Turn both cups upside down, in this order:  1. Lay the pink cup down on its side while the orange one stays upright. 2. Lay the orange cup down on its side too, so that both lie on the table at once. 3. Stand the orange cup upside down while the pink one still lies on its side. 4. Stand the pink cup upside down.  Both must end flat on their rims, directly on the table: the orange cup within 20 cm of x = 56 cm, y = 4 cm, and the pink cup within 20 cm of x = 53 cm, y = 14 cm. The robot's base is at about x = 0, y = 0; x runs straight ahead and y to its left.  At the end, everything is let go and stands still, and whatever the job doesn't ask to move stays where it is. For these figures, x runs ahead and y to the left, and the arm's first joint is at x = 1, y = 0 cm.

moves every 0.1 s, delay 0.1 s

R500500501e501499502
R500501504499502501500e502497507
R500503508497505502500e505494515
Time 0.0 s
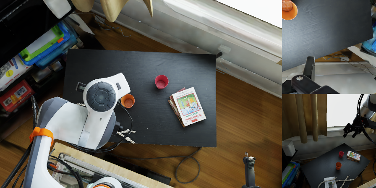C578 R457729298480596521408474529088e454631171

R501506514495508503500e508490525
R502508522493512504500e512487538
R504512530491515504500e515484550
R506518537489518504500e517484563
R509525542487520503500e517485574
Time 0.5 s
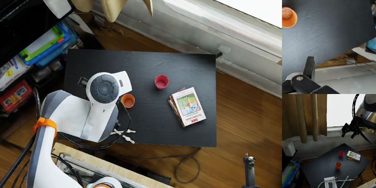C578 R457732301478596518413473542088e456629179

R513533546485522502500e516488584
R516542549484525500500e514494593
R520551551483527498500e510501600
R524560552482529496500e506509605
R528569552482530493500e500518609
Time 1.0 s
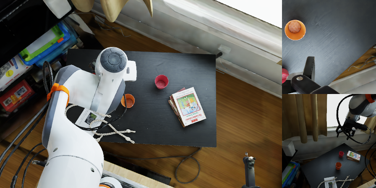C578 R461744314479597507431480569088e460626204

R532577551482531490500e496529611
R537584548482532486500e490539610
R541589545483532482500e483550607
R544593541485531479500e478560602
R547594537487529476500e473569594
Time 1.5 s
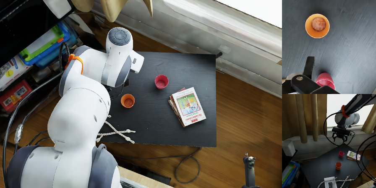C578 R472772327491599492463504593088e459635239

R550594533489527473500e469577586
R552591530492525471500e467584576
R552587527495522469500e465589566
R552582525497519468500e465592555
R551576523499515468500e466593545
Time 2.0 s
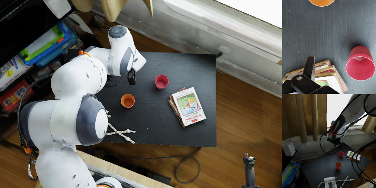C578 R488805334516596478500522598088e449660266

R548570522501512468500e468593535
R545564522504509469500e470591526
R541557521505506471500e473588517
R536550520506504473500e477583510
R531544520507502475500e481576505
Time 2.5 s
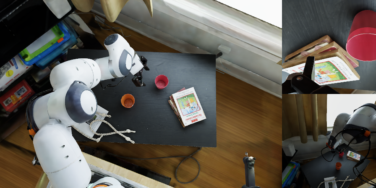C578 R503829337545586474523517596088e438689278

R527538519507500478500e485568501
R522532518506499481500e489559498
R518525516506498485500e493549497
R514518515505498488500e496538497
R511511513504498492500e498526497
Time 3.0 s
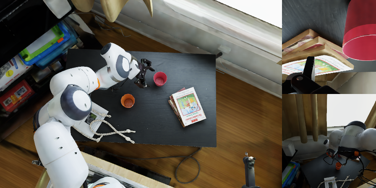C578 R511843340563575479527504596088e432710278

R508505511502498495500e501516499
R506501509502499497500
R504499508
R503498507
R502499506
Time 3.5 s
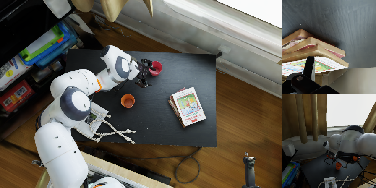C578 R512845342567572481526501597088e431716277

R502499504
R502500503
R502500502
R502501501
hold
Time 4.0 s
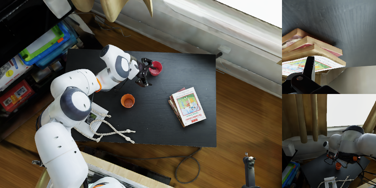C578 R513845343568571482525500597088e431716277

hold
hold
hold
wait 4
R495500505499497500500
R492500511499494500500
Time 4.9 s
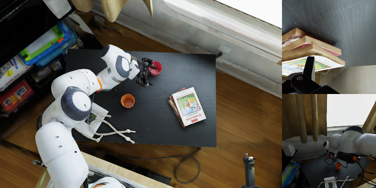C578 R513845343568571483525500597088e432716277

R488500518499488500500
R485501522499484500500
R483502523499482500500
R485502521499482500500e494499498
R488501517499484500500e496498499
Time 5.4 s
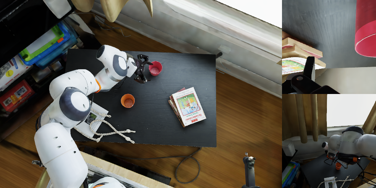C578 R509845350570571492512499599088e431717277

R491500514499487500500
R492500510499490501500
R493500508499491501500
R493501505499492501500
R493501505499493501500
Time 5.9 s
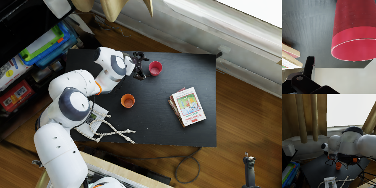C578 R506845356571571502498499600088e430717277

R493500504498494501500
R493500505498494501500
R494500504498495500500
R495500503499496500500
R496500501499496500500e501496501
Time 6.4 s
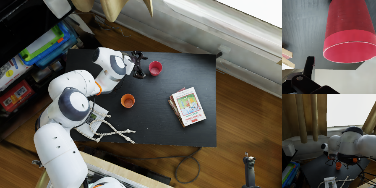C578 R505845358570571505494499600088e430717277

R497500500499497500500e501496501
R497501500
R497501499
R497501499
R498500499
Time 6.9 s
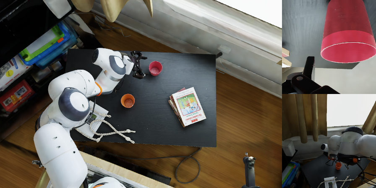C578 R504845359571570506491500600088e430717277

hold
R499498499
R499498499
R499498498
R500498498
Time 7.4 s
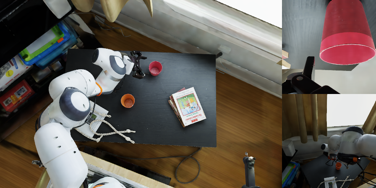C578 R504845359570571507490500600088e430717277

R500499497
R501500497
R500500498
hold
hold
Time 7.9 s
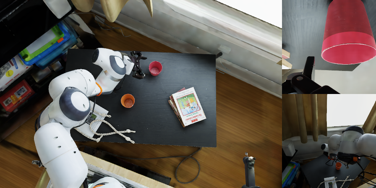C578 R504845358570571506491500600088e430716277

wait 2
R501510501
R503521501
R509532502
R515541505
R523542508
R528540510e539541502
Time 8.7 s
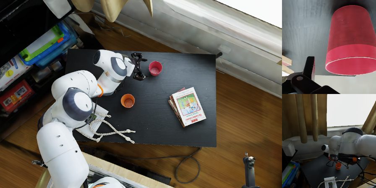C578 R505850357569572506492501600088e433720277

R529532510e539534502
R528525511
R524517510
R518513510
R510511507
